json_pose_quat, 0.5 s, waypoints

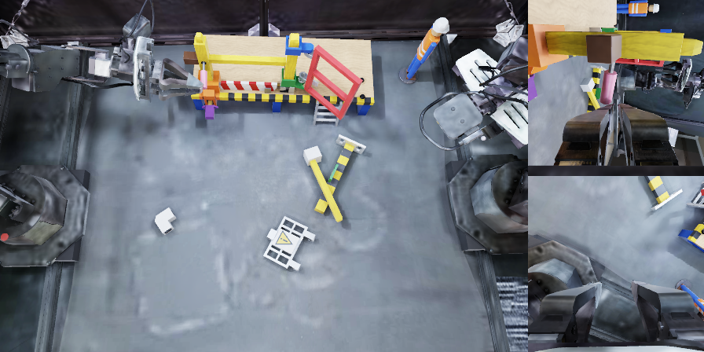R 94 -326 212, 1 1 -100, 89 46 1, 32. L 206 132 161, -6 -96 -26, 0 -26 97, 3. Camera -177 20 787, 31 -1 -95, -3 -100 0
{"right": {"position": [0.094, -0.326, 0.212], "rotation": [0.002, 0.518, 0.855, 0.005], "gripper": 0.032}, "left": {"position": [0.206, 0.132, 0.161], "rotation": [0.608, 0.793, -0.019, -0.025], "gripper": 0.003}}

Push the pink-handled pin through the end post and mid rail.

{"right": {"position": [0.093, -0.326, 0.211]}, "left": {"position": [0.221, 0.132, 0.160], "rotation": [0.605, 0.796, -0.012, -0.023], "gripper": 0.001}}
